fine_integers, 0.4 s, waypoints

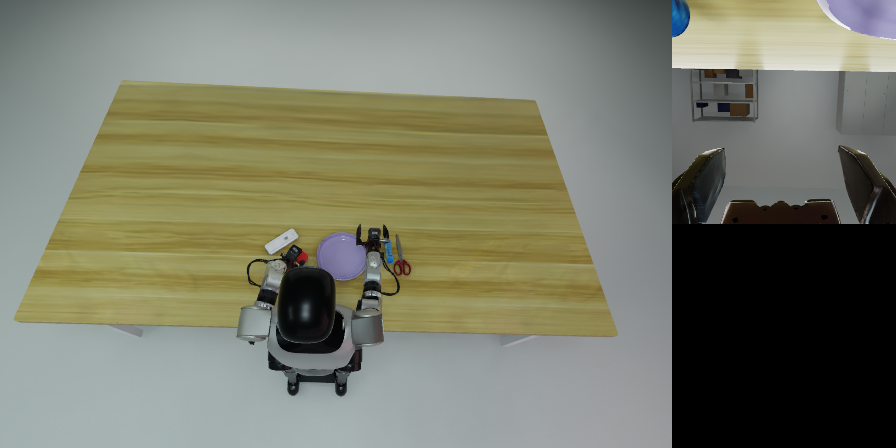R 423 -180 104, 98 1 -21, -1 100 -2, 80. L 310 81 37, 58 -38 -72, 56 83 1, 36. Camera -168 -50 1225, 47 0 -88, 4 -100 2
42317,-18007,10423,-207,17811,-81,7980,31016,8072,3745,6998,22807,-2701,3578

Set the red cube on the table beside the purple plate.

42317,-18015,10423,-205,17812,-83,7980,30890,8014,3108,6896,22834,-2786,7218
